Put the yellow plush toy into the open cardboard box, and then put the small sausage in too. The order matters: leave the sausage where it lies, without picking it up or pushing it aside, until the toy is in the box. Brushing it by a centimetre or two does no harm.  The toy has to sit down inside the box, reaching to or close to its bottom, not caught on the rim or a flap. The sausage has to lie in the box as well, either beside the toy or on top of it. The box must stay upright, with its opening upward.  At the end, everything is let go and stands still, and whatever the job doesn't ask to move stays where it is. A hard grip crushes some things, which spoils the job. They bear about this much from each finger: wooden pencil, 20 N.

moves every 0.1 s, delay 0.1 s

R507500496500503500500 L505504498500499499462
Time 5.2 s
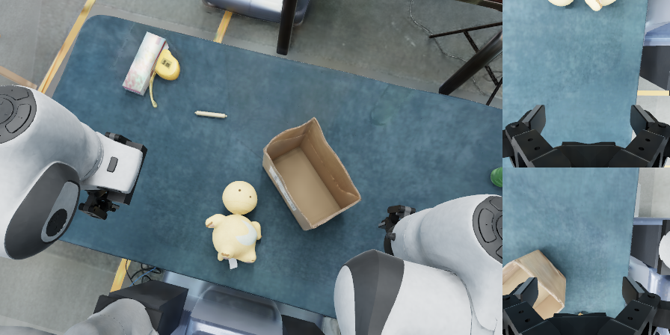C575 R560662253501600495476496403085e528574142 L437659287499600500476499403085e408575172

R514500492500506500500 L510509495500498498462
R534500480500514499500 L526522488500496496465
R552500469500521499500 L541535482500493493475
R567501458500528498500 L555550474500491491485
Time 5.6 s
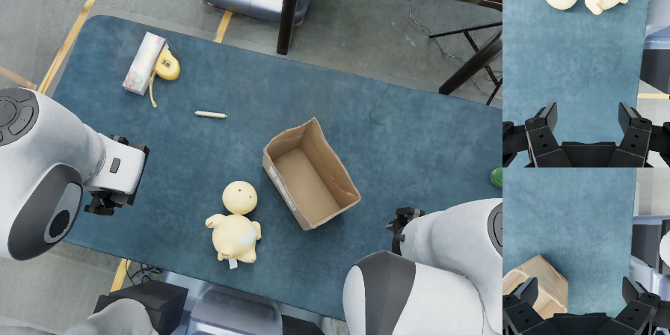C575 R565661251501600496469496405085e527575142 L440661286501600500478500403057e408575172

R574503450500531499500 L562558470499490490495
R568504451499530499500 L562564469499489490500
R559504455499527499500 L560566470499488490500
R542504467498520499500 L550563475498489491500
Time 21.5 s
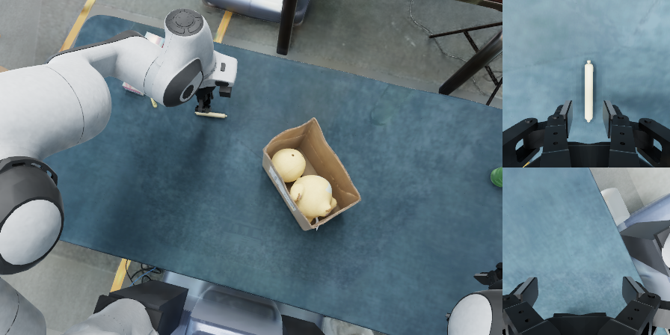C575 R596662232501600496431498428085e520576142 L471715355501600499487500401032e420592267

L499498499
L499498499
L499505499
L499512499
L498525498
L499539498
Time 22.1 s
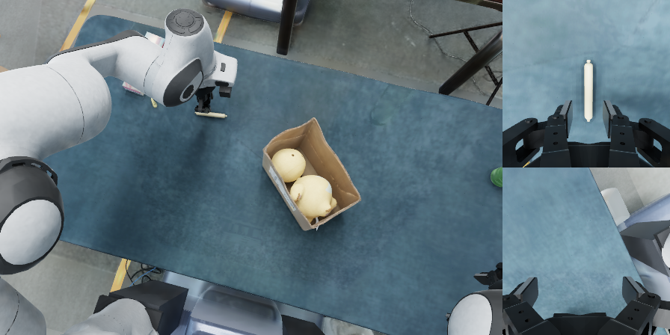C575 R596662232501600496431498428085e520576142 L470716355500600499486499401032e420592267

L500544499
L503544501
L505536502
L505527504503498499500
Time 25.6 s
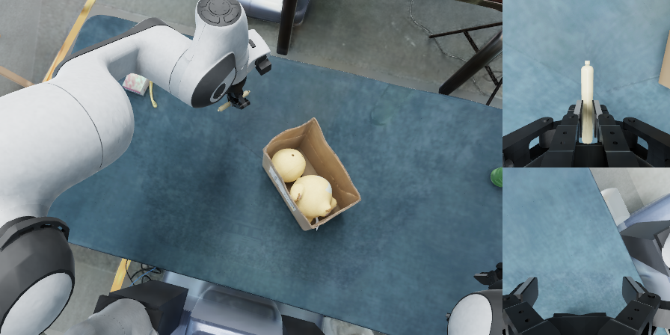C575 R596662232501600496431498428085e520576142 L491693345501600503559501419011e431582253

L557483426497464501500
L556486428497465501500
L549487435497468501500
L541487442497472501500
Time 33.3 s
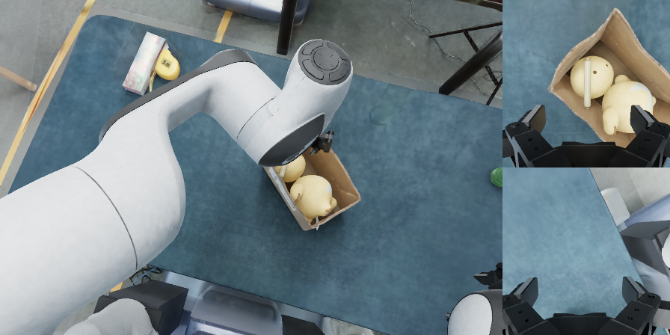C575 R596662231501600496431498428085e520576142 L522676311500600500596500471085e438574234

L500499499
hold
hold
hold
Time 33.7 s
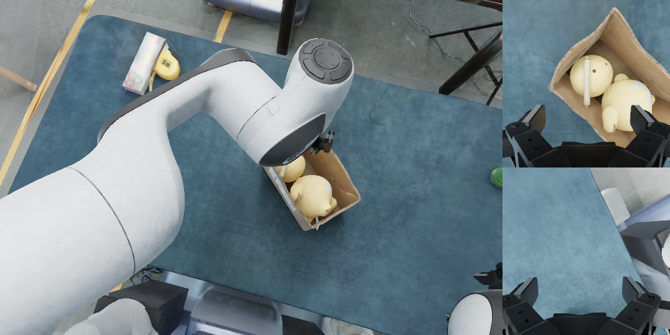C575 R596662231501600496431498428085e520576142 L522675310500600500596500471085e438574234

hold
hold
hold
hold
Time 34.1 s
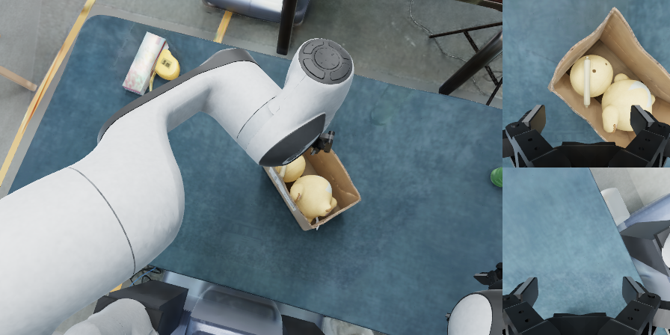C575 R596662231501600496431498428085e520576142 L522675310500600500596500471085e438574234

hold
hold
hold
hold
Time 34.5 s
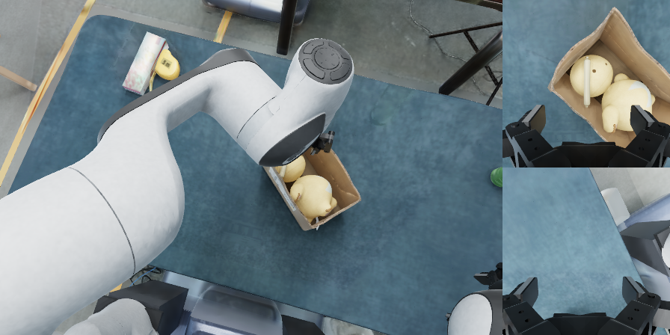C575 R596662232501600496431498428085e520576142 L522675310500600500596500471085e438574234

hold
hold
hold
hold
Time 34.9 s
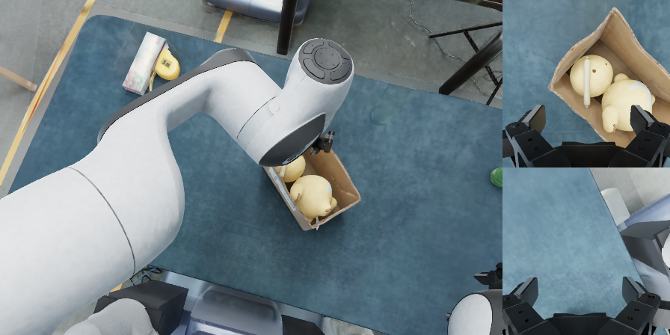C575 R596662232501600496431498428085e520576142 L522675310500600500596500471085e438574234

done
